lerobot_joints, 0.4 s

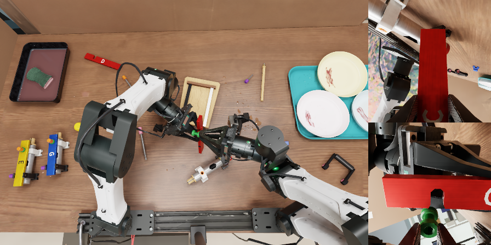R joints 28 76 15 48 -42 99, 235 -4 174, 34 93 -17, -34 -5 -94, 16. L joints -20 121 84 -75 55 -85, 254 9 111, -50 -69 -53, 87 -38 -32, 26. Camera 63 38 795, 33 2 -95, -2 -100 -3
{"right_j1.pos": 27.8, "right_j2.pos": 75.6, "right_j3.pos": 15.0, "right_j4.pos": 47.9, "right_j5.pos": -41.7, "right_j6.pos": 99.4, "right_grip.pos": 17, "left_j1.pos": -20.5, "left_j2.pos": 121.1, "left_j3.pos": 83.6, "left_j4.pos": -74.8, "left_j5.pos": 54.5, "left_j6.pos": -85.2, "left_grip.pos": 27}

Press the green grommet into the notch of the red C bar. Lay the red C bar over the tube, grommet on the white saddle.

{"right_j1.pos": 27.3, "right_j2.pos": 77.0, "right_j3.pos": 14.6, "right_j4.pos": 49.2, "right_j5.pos": -42.3, "right_j6.pos": 99.9, "right_grip.pos": 0, "left_j1.pos": -20.5, "left_j2.pos": 121.1, "left_j3.pos": 83.7, "left_j4.pos": -74.8, "left_j5.pos": 54.5, "left_j6.pos": -85.2, "left_grip.pos": 0}
